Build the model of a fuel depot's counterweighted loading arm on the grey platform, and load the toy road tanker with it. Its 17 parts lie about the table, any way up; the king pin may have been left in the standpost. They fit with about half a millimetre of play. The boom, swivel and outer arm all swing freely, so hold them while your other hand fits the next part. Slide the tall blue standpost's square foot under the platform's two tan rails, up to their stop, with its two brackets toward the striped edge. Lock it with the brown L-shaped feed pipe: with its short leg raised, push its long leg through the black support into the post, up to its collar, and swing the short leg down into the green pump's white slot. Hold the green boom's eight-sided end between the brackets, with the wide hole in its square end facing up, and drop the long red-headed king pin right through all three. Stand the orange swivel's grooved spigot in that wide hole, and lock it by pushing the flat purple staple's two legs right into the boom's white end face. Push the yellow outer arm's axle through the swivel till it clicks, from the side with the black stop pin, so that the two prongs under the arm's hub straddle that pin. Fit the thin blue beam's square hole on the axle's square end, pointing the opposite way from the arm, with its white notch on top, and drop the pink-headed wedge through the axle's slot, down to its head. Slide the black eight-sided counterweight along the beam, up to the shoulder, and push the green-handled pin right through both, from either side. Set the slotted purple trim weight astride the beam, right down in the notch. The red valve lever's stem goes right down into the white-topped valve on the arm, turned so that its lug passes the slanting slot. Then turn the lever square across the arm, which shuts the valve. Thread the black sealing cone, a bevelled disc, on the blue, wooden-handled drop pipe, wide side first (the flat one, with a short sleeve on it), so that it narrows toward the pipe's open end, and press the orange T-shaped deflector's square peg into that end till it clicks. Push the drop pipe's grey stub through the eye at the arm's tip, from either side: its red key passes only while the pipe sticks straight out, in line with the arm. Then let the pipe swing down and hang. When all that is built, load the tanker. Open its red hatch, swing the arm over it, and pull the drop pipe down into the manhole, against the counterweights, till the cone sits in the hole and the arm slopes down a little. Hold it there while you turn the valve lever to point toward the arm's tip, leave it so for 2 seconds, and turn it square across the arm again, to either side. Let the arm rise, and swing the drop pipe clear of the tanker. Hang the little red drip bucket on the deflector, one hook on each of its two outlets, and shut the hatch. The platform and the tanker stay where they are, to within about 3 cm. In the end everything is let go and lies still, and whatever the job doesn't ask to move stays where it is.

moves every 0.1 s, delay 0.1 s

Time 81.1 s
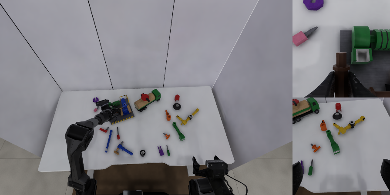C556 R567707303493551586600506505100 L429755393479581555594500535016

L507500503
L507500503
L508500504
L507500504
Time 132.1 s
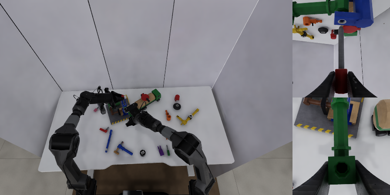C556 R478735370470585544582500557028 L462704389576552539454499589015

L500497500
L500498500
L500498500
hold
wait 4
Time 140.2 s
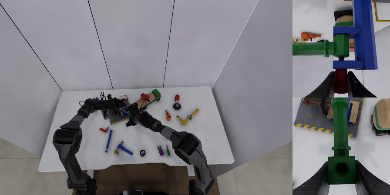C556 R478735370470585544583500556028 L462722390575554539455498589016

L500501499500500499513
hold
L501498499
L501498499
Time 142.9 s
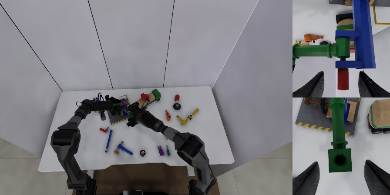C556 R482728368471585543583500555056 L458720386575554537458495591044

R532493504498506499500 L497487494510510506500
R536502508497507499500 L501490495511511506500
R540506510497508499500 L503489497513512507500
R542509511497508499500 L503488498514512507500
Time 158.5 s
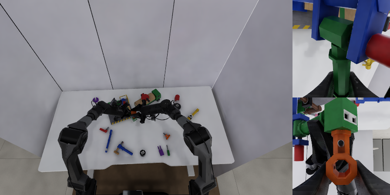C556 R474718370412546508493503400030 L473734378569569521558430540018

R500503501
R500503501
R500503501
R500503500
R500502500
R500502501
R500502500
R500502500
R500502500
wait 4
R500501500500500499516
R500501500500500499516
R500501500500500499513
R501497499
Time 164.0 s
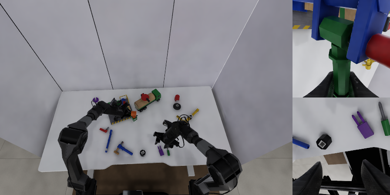C556 R518735326468595495592530475049 L473734378569569522558430541018

R511519492516481490500
R510519493515481490500
R509520494515481490500
R508520494516481490500
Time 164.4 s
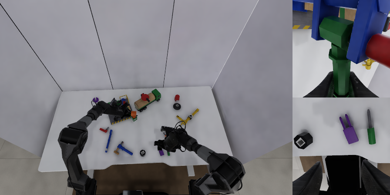C556 R521740322479598502598521495049 L473734378569569522558430541018

R507521495516482490500
R504520497515483491500
R502519499513485493500
R500516500510488495500
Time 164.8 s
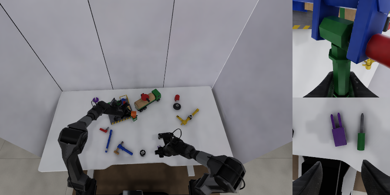C556 R525746319490598514598508518049 L473734378569569522558430540018

R497514502507491496500
R495512504504494497500
R494512505503496498500
R494512505502496499500
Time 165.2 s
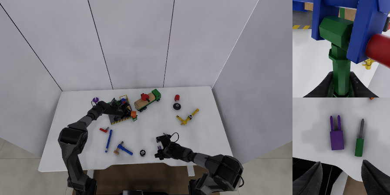C556 R525750320493598521596501527049 L473734378569569522558430540018

R493511505502496499500
R493511505502496499500
R495509503502497499500
R495506502
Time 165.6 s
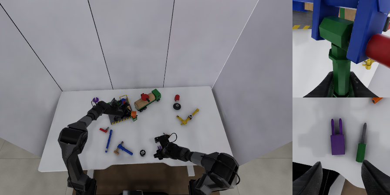C556 R524752321494597522596499529049 L473734378569569522558430540018

R496504501
R497504501
R497504501
R497504501
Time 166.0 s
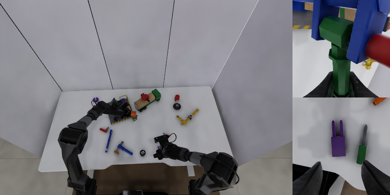C556 R523752322494597523596499529049 L473734378569569522558430540018

R498503500
R499502500
hold
hold
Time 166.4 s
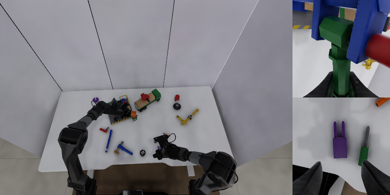C556 R523753322494597523595499530049 L473734378569569522558430540018

hold
hold
R499510503499500500489
R498518506499500500489
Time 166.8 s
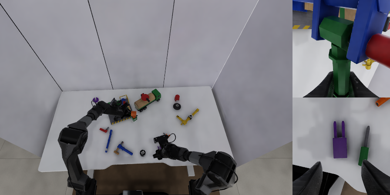C556 R523754322494597523595499531045 L473734378569569522558430540018

R498516505499500500494
R499515506
R499514506
R499515505
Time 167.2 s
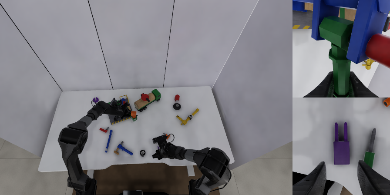C556 R522760323494597522595499532039 L473734378569569522558430540018

R500510504
R500508504
R501507503
R501508503
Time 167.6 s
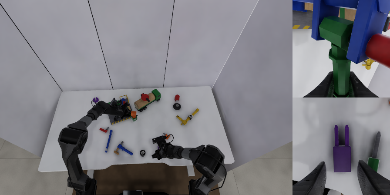C556 R521763324494597522595499532039 L473734378569569522558430540018

R501506503
R501507503499501500500
R501507503
R500506502
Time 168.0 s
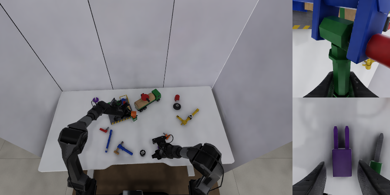C556 R522766324494598521595499532039 L473734378569569522558430540018

R500503502
R500501502
R500500502500501500481
R501499502500502500481
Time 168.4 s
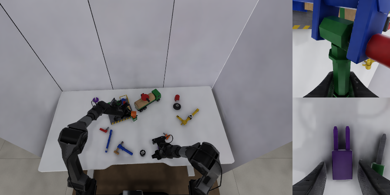C556 R521766324494598521595499532035 L473734378569569522558430540018

R501499502500502500490
R501499502
R500499502
R500499502
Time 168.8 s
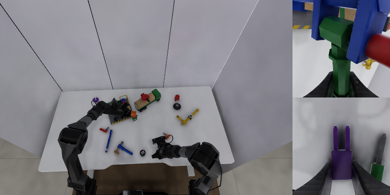C556 R521767324494598521595499532024 L473734378569569522558430540018

R500499502500501500476
hold
hold
hold
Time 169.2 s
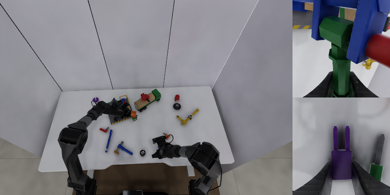C556 R521766325494598521595499531023 L473734378569569522558430540018

hold
hold
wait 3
R498490503
R495480506501498499490
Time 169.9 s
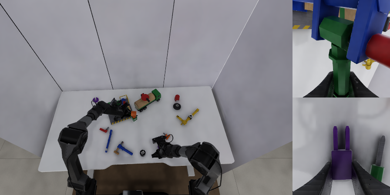C556 R521766325494598521595499531023 L473734378569569522558430540018

R487467513501495500490
R480459518501493500490
R471456525500490501490
R466457529500487501490
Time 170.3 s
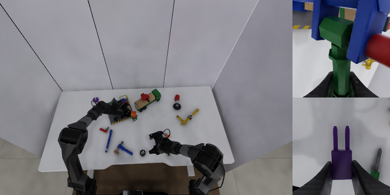C556 R515755331493597521593499536023 L473734378569569522558430540018

R462458532500486501490
R461461533499485500490
R462464533499485499490
R463466533499486499490
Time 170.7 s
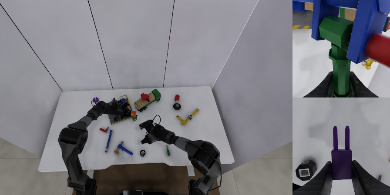C556 R503743342488597520587500549023 L473734378569569522558430540018

R473476525500490499490
R483485516500493499490
R491492509499496499490
R494495507
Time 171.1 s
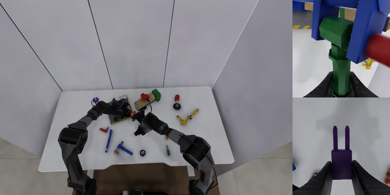C556 R493735351487597519582500558023 L473734378569569522558430540018

R495495506500498500490
R496495506
R495495506500498500490
R495495506
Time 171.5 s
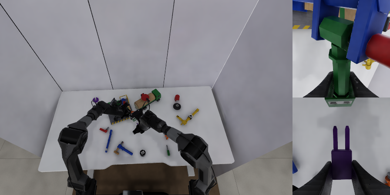C556 R491734353486597518580500559023 L473734378569569522558430540018

R497496505
R499498503
R500498502
hold
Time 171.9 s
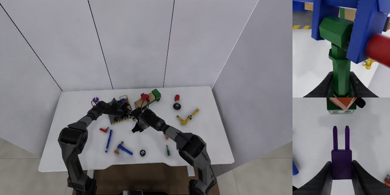C556 R490734354486598517580500560023 L473734378569569522558430540018

hold
hold
R499499502
R497500504
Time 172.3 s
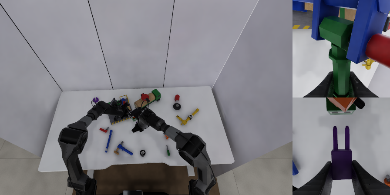C556 R490733355486598518580500560023 L473734378569569522558430540018

R496500506500500501490
R496500507
R498500505
R499500502
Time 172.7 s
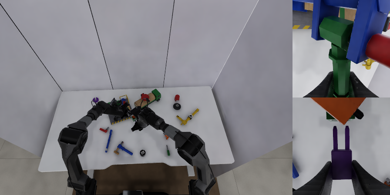C556 R489733357486597518580501560023 L473734378569569522558430540018

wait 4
R499500499500499501490
R499499499
R499500500
R499501502
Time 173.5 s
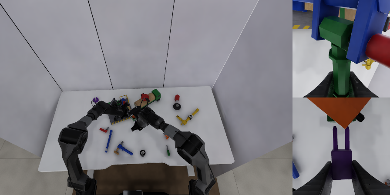C556 R489733356485597517580502561023 L473734378569569522558430540018

R498501503
R497501504
R496500505
R496499505
R496499505
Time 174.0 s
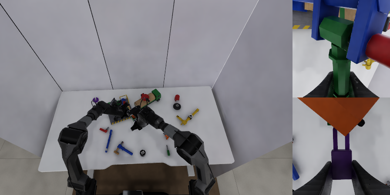C556 R488734357485597517579502561023 L473734378569569522558430540018

R495499507
R494499509
R492499511
R490498513
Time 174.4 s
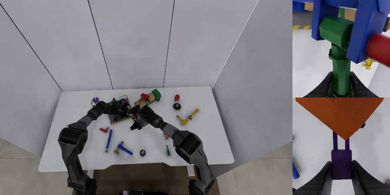C556 R488734357487598514580502560023 L472734378569569522558430540018

R490499514503500503490
R488499516504500503490
R487499518504500504490
R485499519505500505490
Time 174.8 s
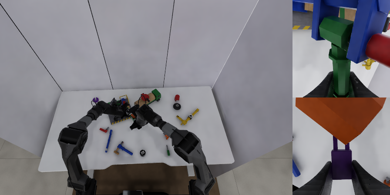C556 R488733357489599512580502560023 L472734378569569522558429540018

R500500500500500500490
hold
hold
R498500502
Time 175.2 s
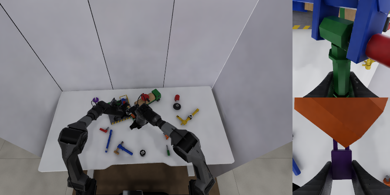C556 R488733357490599510580502560023 L472734378569569522558430541018

R498500502
R499499502
R499499502
R499498502
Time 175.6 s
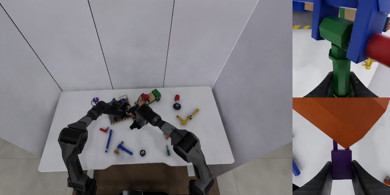C556 R488734357490599511580502560023 L472734378569569522558430541018

R499498502
R499498501
R499497501502500501490
R500497501503500502490
R500497500504500503490
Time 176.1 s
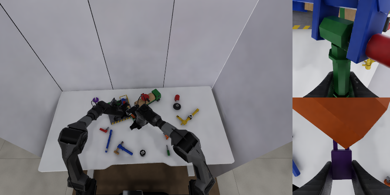C556 R488734357489599511580502560023 L472734378569569522558430541018

R501497500505500504490
R501498499505500504490
R502499499505500503490
R502499499503501501490
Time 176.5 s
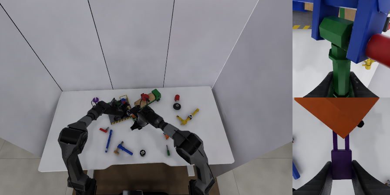C556 R488733358485597517580502560023 L473734378569569522558429541018

R502500498
R503501496
R503501496
R503501496
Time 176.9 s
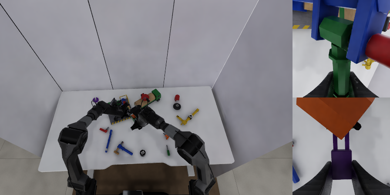C556 R488733358483597520580502560023 L473734378569569522558429540018

R502501496
R502501497
R502501497
R502501497
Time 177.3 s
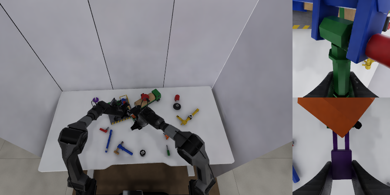C556 R488733358484597519580501560023 L473734378569569522558429540018

R502501498
hold
hold
hold
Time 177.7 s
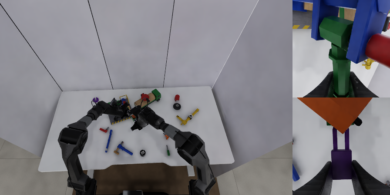C556 R489733357484597519580501560023 L473734378569569522558429540018

R502502499499500500490
R503502497498500500490
R503502497
R501501498
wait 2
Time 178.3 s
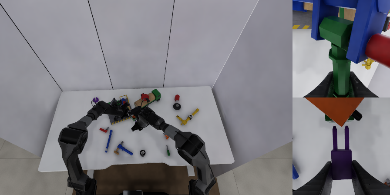C556 R489733357485597518580501560023 L473734378569569522558429540018

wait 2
R500500499499499501490
R500500499498499502490
R499501501
R499501503
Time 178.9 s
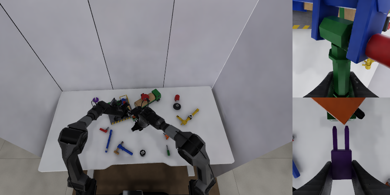C556 R489734356484597516580503560023 L473734378569569522558429540018

R498501504
R497501505
R496501506
R495501506
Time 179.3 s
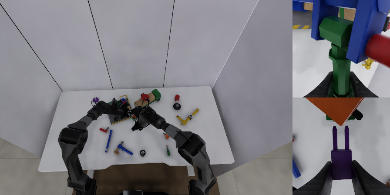C556 R489733356483597516580504560023 L473734378569569522558429540018

R494501507
R493502508
R494502508
R494502509
